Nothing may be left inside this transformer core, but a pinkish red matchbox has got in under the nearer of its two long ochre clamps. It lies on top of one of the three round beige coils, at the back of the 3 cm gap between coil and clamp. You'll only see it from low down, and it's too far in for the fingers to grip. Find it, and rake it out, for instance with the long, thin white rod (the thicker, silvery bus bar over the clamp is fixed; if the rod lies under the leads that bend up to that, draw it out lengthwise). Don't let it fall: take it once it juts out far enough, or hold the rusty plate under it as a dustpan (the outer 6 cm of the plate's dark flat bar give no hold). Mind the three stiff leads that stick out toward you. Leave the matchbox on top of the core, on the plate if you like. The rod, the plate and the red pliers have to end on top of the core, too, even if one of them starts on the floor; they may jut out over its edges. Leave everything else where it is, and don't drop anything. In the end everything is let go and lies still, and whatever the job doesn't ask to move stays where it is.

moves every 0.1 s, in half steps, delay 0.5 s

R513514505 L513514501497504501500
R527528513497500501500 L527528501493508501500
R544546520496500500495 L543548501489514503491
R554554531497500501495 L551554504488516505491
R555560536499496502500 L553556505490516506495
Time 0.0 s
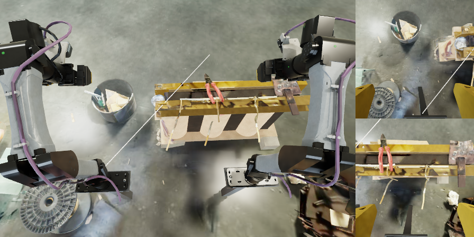C562 R586634365498588547600499507093 L414635358497588547600501504093

R535540531502494501500 L534532505497508505500
R534536533503492502500 L533532507497506505494
R538538535503492502500 L537538507497508505494
R553552537 L552552506493512505500
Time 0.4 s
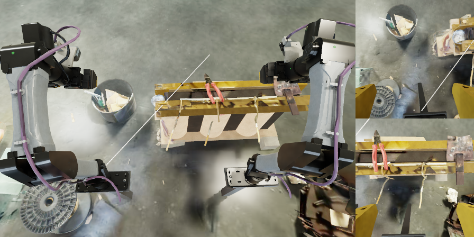C562 R592641366500590543600498504089 L420643358501592540600501495084

R539544529501496503500 L536540505494508503500
R538544531501494503492 L536540509494508503493
R541542533502494501492 L540548511493508505493
R553554537 L552566509486514504500
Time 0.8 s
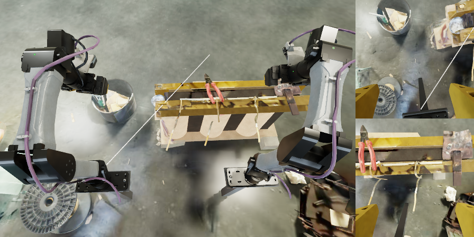C562 R599648370500591542600498504089 L427650358502594534599503487079

R540546527 L539552508489508503500
R539546529501496503500 L536550509491508504494
R542544531501496503500 L541550509491508504494
R552556534 L553564507485514506500
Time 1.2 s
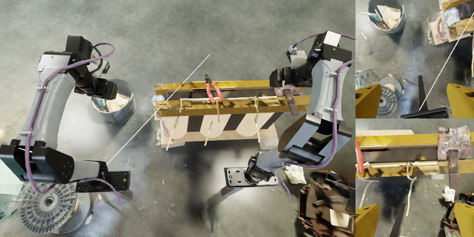C562 R607656373501592539600498503082 L434656358503595530598504479072

R540544527 L540552507488508505500
R542542528501496503493 L538554506488508505493
R543544529501496503493 L541554505490510506493
R555556533498496503500 L551564504485514506500
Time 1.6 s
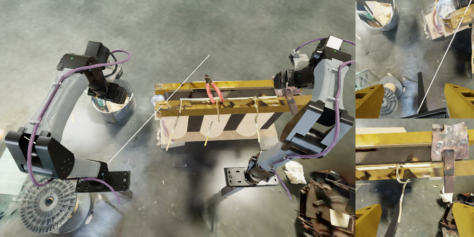C562 R615664377501593537600498502082 L441665359503597524596504471067

R543538529 L538554501488510505500
R547530536504496500495 L538554501488508505494
R551524540505496498495 L544556500486510504494
R564536545 L556566499484514505500
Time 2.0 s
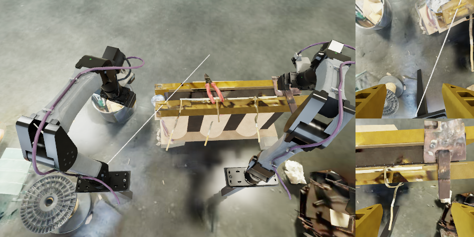C562 R622673380501594534600499502075 L449672360503598517593503463060

R550530533 L540554498486510504500
R545538530502498501500 L538554501489510503493
R543538534 L538556501490512501493
R549546539 L544566500486514504500
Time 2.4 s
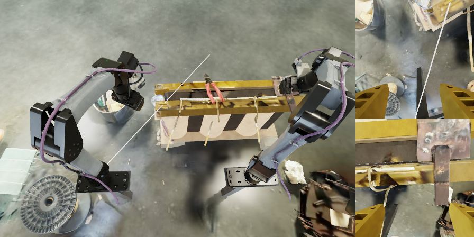C562 R629682383500595530600500502071 L456681360502599511590503456055

R537536528 L533554498487512502500
R528532523504498500494 L523546499493510501493
R520524525505498498494 L518536501498510499494
R519526527505498498500 L517540498498510499500
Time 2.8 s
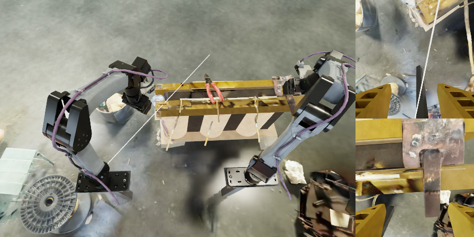C562 R637691387500596529600500501071 L463691361500600504586502449048

R516528525 L512546491495510502500
R513526521 L509544489492510502500
R512520519 L508538491493510501500
R511516518 L508532491495510502500
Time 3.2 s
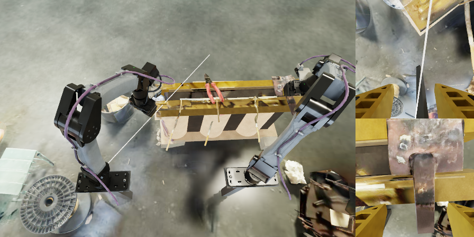C562 R640697389500596528600500501066 L466696363500600503584502446042

R509516517 L507532488493508501500
R508518514 L505532487493508501500
R508520514 L505534487492508502500
R507514513 L503528486492508502500
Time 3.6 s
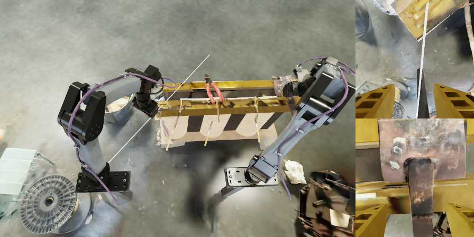C562 R641702391500596529600500501066 L468701363500600503583502444042

R506510510 L503522483492506502500
R504504509 L501516482492506502500
R504502509 L501514482492504502500
R502502508 L500514484492504502500
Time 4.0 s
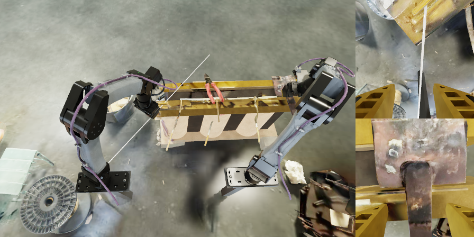C562 R642704392501596529600499501066 L469704364500600504582502442042

R502502508 L500514484492504502500
R503502506 L500514484492504502500
R502500505 L499510486493504501500
L499504490
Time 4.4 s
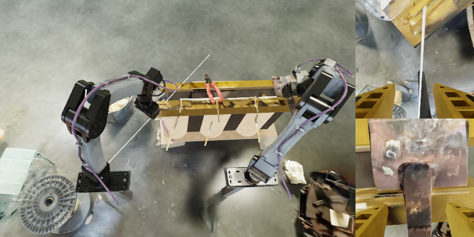C562 R642705392501596530600499501066 L469705364500600504581502441042

L499500493
L498500495
L498500495
L498500495
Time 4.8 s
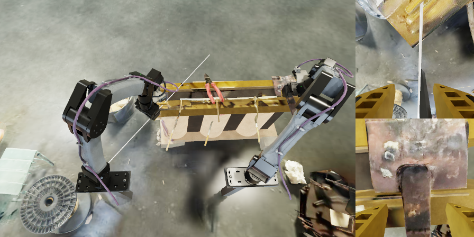C562 R643705393501596530600499501066 L469707363499600502580502440042

L498500496
L498500496
L498500496
L497500498
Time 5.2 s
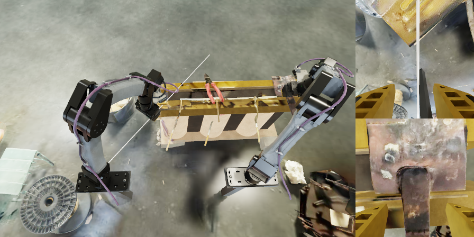C562 R643705394500595530600499502066 L470707362500600502579501439042

hold
hold
hold
hold
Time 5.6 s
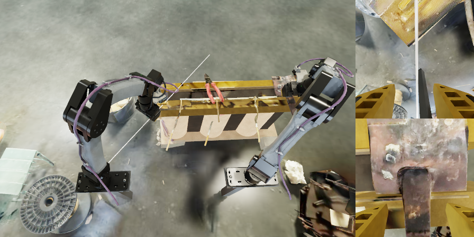C562 R643705394500595530600499502066 L470707362500600501579501439042

R499508497 L501508498
R499514497 L499516497
R500520496 L499522497
R500524496 L502522504
R499524497 L507518511505498498500
R499526497500502500500 L512516516509498496500
R498530496 L512518516509498496500
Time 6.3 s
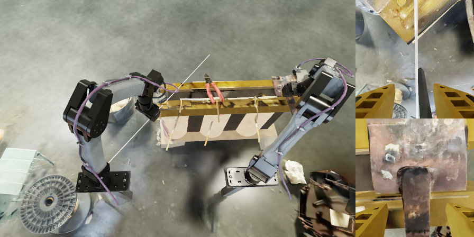C562 R643705394500595530600500502066 L469707361499600499579500439042

R497532494 L513518514509498496500
R495528493 L513512517509498496500
R495524493 L513506517509498496500
R495518493 L513502517509498496500
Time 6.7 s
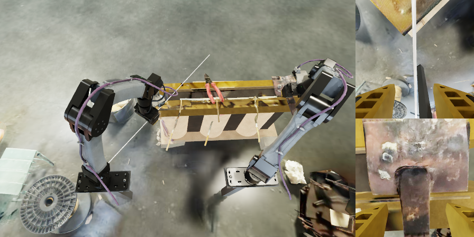C562 R643707394500595530600500502066 L468711359498600497579500439042

R495518493 L512502516508498498500
R495518493 L513502514508498498500
R495518493 L513502514508498498500
R497514494 L511502513506498497500
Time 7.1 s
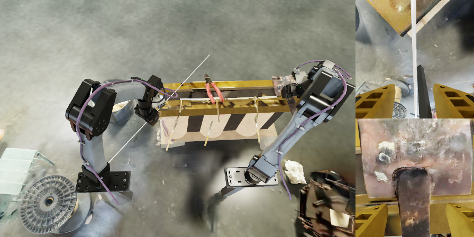C562 R643708394500595530600499502066 L468713359498600497579500439042

R499508497 L506500510
L501500507
hold
hold
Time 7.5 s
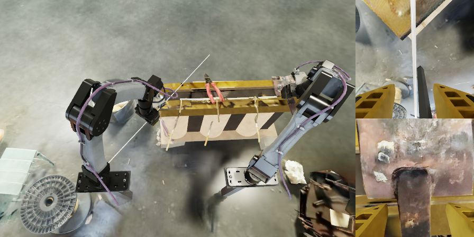C562 R643710393500595530600500502066 L469713359499600499579500439042

hold
hold
hold
hold
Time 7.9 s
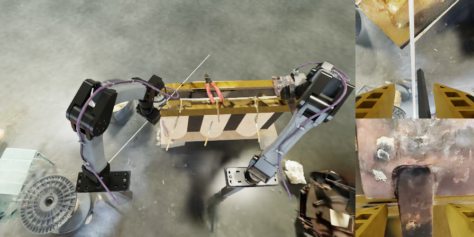C562 R643710393500595530600500501066 L470713361500600501580500440042

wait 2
R499502497500500500460 L498500499502500501460
R499502497500500500460 L500500500502500501460
R498490495497500501460 L487482502502504501480
R499478493497502501460 L474462506502508501500
R498464492497500501460 L448458503499512497500
R498450492497500501460 L423454498497518494500
R499444493 L423454493498518492498
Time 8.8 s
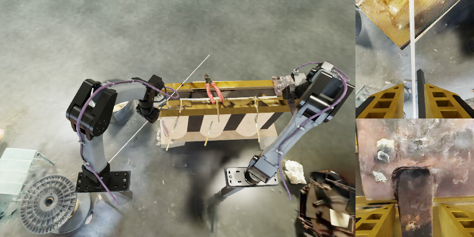C562 R643710394499595532600500501042 L470713361500600501580500440002

R499434490 L424460484494524490498
R498426487 L429468478493528487498
R498418487 L424472475490530485498
R499416490 L439472477493526487498
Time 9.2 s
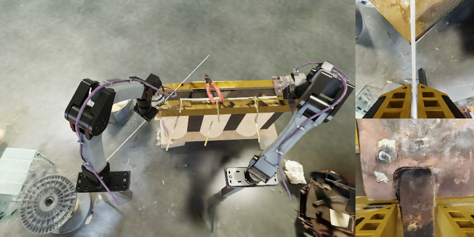C562 R643710394499595532600500501042 L463712362500600500579500439002

R494412483 L442472476493528487498
R489408475 L441474474493530484498
R485406466 L432474471491530483498
R487414470503498495490 L442476472493524484498
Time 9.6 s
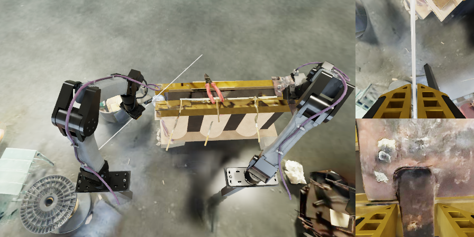C562 R642710392498596530600502501042 L447710362502600496575496434002

R489422475508498491490 L444478468491526483498
R488426477512496491490 L444480466489530482498
R484428472513496489490 L437482462488532481498
R496424491517496487490 L449484469488526484498
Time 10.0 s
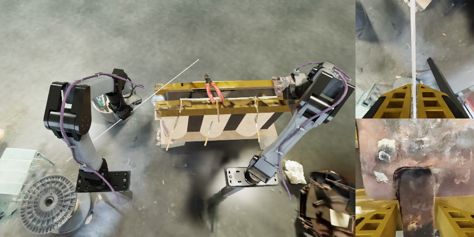C562 R640708388496597526600504500042 L435709361506600492570490429002

R498426495520496486490 L451488470487528483498
R498430495520496486490 L447490472486528480498
R494432485520496486490 L435494468484530479498
R500430496520494486490 L446492469485524482498
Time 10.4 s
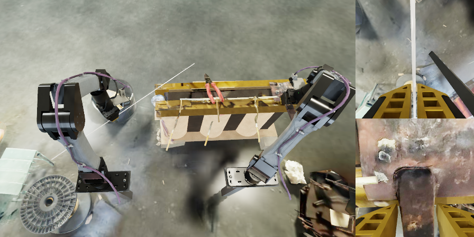C562 R635707381494597522600506499042 L425709358509599488564485425002

R500432496520494486490 L450492467485528482498
R498434495521494484490 L446492462482530483498
R492436486520494486490 L432494457479532481498
R498436495520494486490 L444492457481526485498
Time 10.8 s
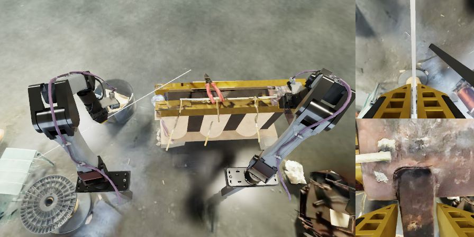C562 R631707375494597521600507499042 L413710355513598483558479421002

R501438498520492486490 L445492451477528484498
R498442495520492486490 L445492446473532482498
R492444486520492486490 L435496445471534479498
R497444494519492488490 L450494446473528482498
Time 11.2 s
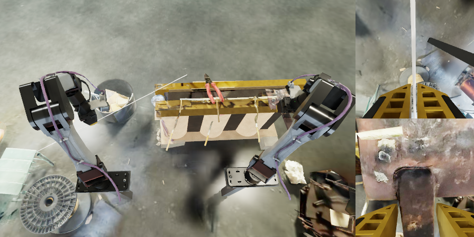C562 R627706368494598521600507498042 L401712352518596476549471418002

R498444496520492486490 L453492437470528481498
R497444494520492486490 L453492432469530478498
R487448483519492488490 L445496430465532476498
R483448477518492489490 L450508414464530475498
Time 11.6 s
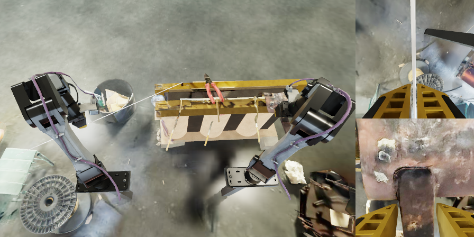C562 R624705363494597522600506499042 L392714350520593469540464416002

R483450474518492489490 L460512404461528476498
R486452480518492489490 L475508410464526478498
R481456478518492489490 L471520433468524487498
R479458477517492491490 L466526458474522492498
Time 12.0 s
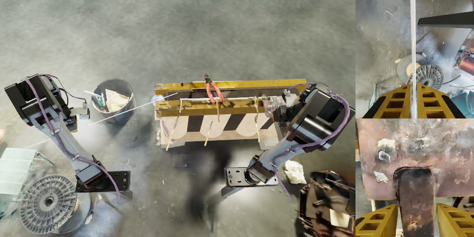C562 R619704356495597522600505499042 L380718343521588458530453417002

R479460477516492493490 L467530472479518497498
R486458485516492493490 L472528484484514500498
R487460490515492494490 L481522489489512503498
R488462493512492495490 L485516494492510502498
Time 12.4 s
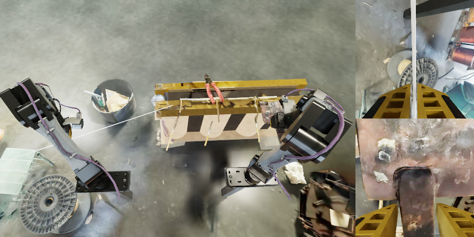C562 R616704350496597523600504500042 L375723334524581447521442421002

R488464498512492495490 L489512496492510502498
R488466500512492495490 L493510496493508501498
R490466501514492496490 L494508494493506501498
R492466502514492496490 L496506495491506500498
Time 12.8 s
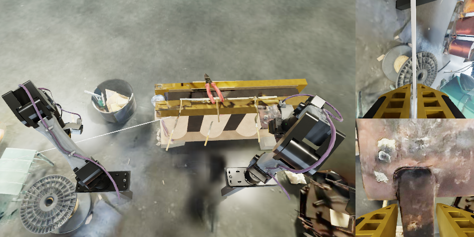C562 R612703343498597525600502500042 L371731332519579441518438424002

R492466502513492498490 L496506495491506500498
R492466502513492498490 L498506496491506500498
R493466508513492498490 L501500494491506500498
R496466511513492498490 L501494494492506498498
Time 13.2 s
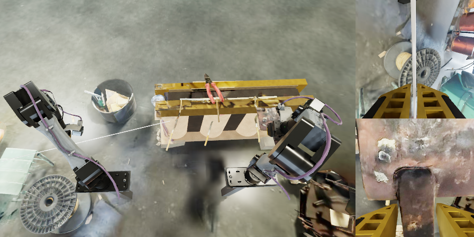C562 R610703341498597525600502500042 L369734333516579441519439423002

R497466514514492496490 L504490493492504498498
R497466517514492496490 L505488491490504497498
R498466515514492496490 L505488491490504497498
R497464517514492496490 L505488491491504495498
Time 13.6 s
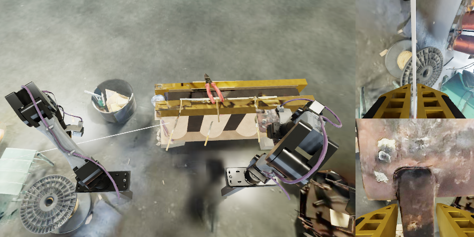C562 R610703339498597525600502500042 L368737333515579441520439423002

R500468516513494498490 L508488491491504495498
R501476514510496499490 L509488489490504494498
R504482514505496498490 L510490487492502493498
R507486513 L509492489494502494498
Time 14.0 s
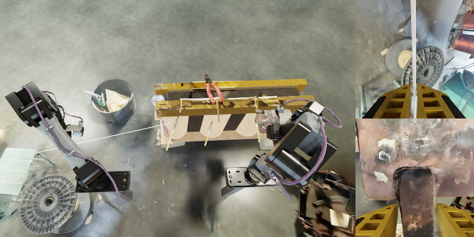C562 R609702339499597526600501501042 L368737334513580441520440423002

R509488512 L507494492
R505494507 L503496495
R502498504
hold
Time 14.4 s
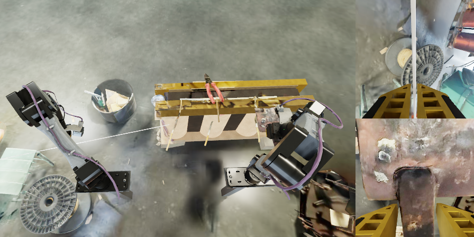C562 R608700340497596528600502503042 L368737333513578439519438424002

hold
hold
L500498516502502501498
L498496531503502502498
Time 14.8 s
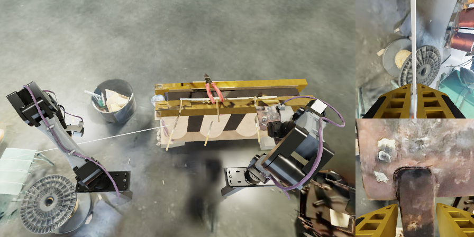C562 R609699341498596530600501503042 L369736332514577438518436425002

L496496551507504504498
L497496563510504503498
L502500574514502503498
L505502581515500502498
L521504585522498501498
L536506587525496500498
L564508570530496501498
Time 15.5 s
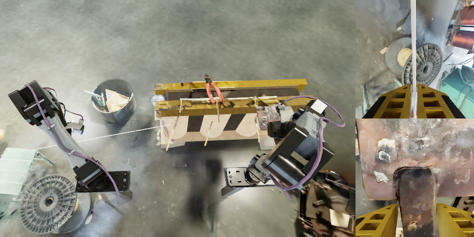C562 R609699341498596530600501503042 L367735338510579439516439423002

L577508567536496502498
L582504562543494506498
L574490576552494509498
L566486590559492513498
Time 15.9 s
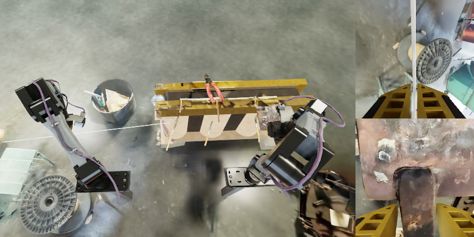C562 R609699341498595530600501503042 L368734349506583444513444418002

L569488594562492512498
L547494584552490509498
L551496580551490508498
L556496580552488506498
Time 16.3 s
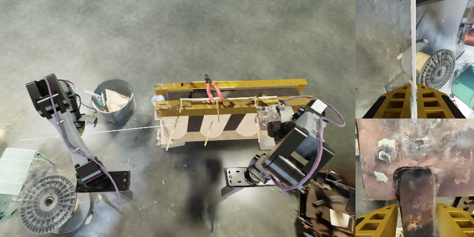C562 R609699341498595530600501503042 L384737350506585447508447416002

L572492575554490505498
L557486578550490505498
L560486585553490505498
L565488585554490503498
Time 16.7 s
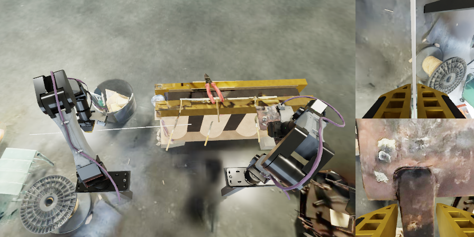C562 R609699341499595530600500503042 L395737355502592461508461408002

L578488581556490502498
L588484584557492500498
L585482589558490499498
L556482587550488496498
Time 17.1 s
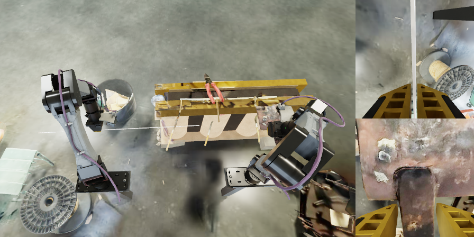C562 R609699341499595530600500503042 L405737357499595470507470405002

L545482583544488495498
L543482577537488496498
L546480570532490495498
L550478563530492496498
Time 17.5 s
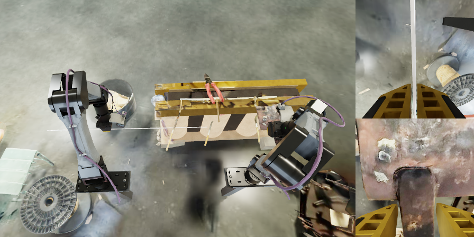C562 R609699341499595530600500503042 L418738358495598483506483402002

L543478561530492496498
L537478560530490496498
L533478560528490495498
L531478559528492495498
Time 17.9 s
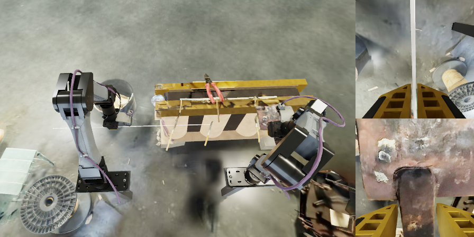C562 R609699341499595530600500503042 L424738361494599487507488401002

L528478560528492495498
L528478560528492495498
L530478561528492495498
L530478561528492495498
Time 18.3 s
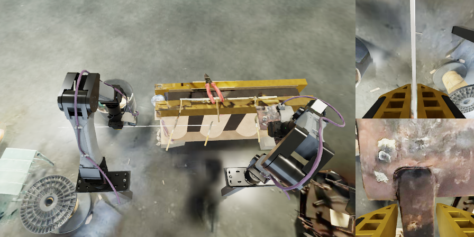C562 R609699341499595530600500503042 L428738361493599488507488401002

L524478559528492495498
L518478561526492494498
L514478561526492494498
L514478561526494494498
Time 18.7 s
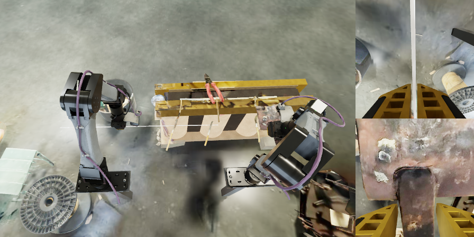C562 R609699341499595530600500503042 L430738361493599488507489401002

L514478561527494492498
L514478561526494494498
L512480560526496494498
L512482553524496495498
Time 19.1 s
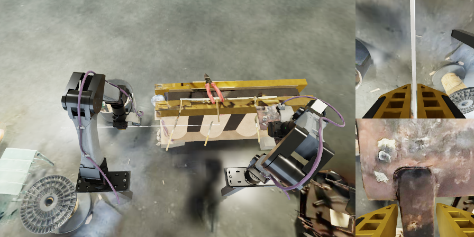C562 R609699341499595530600500503042 L432738361493599488508489401002

L510490535517498494498
L508496518509500496498
L506500510505498496498
L503500506
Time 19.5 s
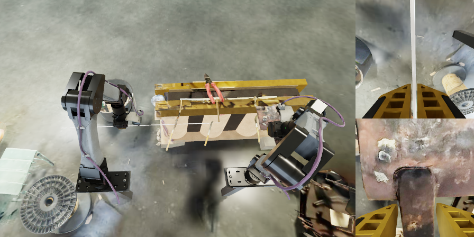C562 R609699341499595530600500503042 L432737364493599493510493401002

L504500505
L502500504
hold
hold
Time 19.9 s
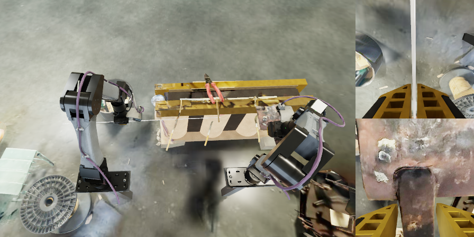C562 R609699341499595530600500503042 L433735368494600499509499400002

hold
hold
hold
L485500498
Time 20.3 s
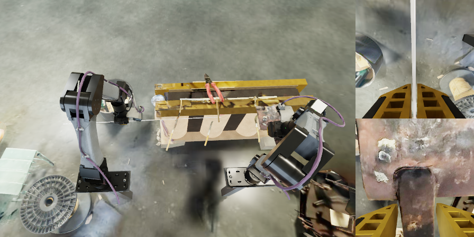C562 R609699341499595530600500503042 L434735368495600499509499400002

L468500496
L454500492501502498498
L441502490500502496498
L445502496500500496498
L455502502498502495498
L488506493494510499498
L512504495492510502498
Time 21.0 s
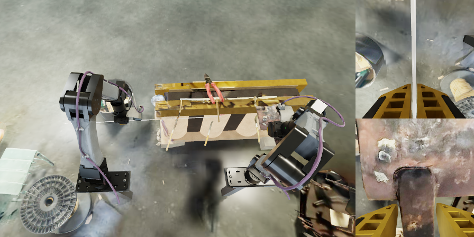C562 R609699341499595530600500503042 L432735369496600500509500400002

L522506489491510504498
L527508485490508506498
L524512477488506505498
L521514475485506506498
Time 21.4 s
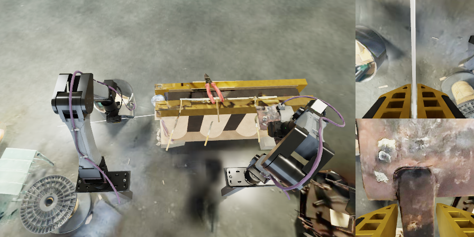C562 R609699341499595530600500503042 L424735371499600504515504401002

L509514475485506506498
L508514474485506506498
L507516467485504506498
L508518465484504507498
